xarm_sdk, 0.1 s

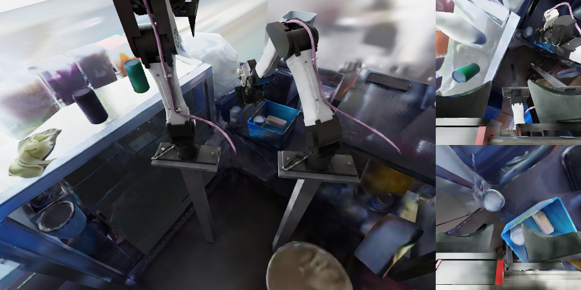R 430 26 163, 51 26 -82, 45 -89 0, 70. L 271 251 578, 45 0 -89, -1 -100 -1, 87. Camera -423 -3 818, 65 16 -74, 16 -98 -7
right.set_servo_cartesian([430.4, 26.4, 163.5, 180.0, -34.8, 26.9])
right.set_gripper_position(688)
left.set_servo_cartesian([271.0, 251.4, 577.8, -179.4, -26.5, -0.8])
left.set_gripper_position(850)

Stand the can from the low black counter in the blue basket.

right.set_servo_cartesian([437.1, 51.6, 158.2, 180.9, -36.5, 35.6])
right.set_gripper_position(686)
left.set_servo_cartesian([271.1, 251.3, 578.0, -179.4, -26.6, -0.8])
